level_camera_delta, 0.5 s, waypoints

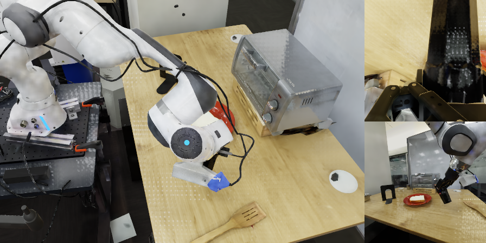R 83 777 620, 22 79 58, -94 1 35, 73. Camera 902, -1 73 69, 100 1 0

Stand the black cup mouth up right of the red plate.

R524509497549503480459
